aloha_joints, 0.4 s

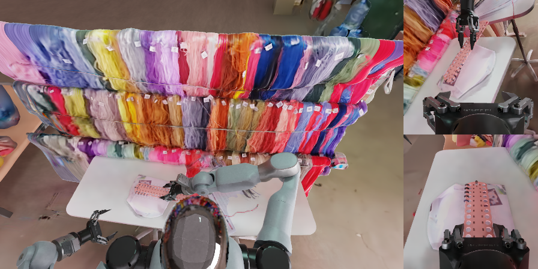R joints -154 -71 98 113 92 -21 12, 343 213 48, 13 75 -65, 99 -17 -1, 59. L joints 169 -70 -112 -130 -31 -31 53, 174 391 117, 63 -44 -64, -78 -36 -51, 101. Camera -94 -19 1076, 63 3 -77, 4 -100 0
[2.956, -1.214, -1.954, -2.263, -0.536, -0.542, 0.926, 0.99, -2.696, -1.237, 1.715, 1.968, 1.603, -0.362, 0.212, 0.58]

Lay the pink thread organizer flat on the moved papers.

[2.956, -1.214, -1.954, -2.263, -0.536, -0.542, 0.926, 1.00, -2.700, -1.409, 1.734, 1.853, 1.662, -0.350, 0.252, 0.45]
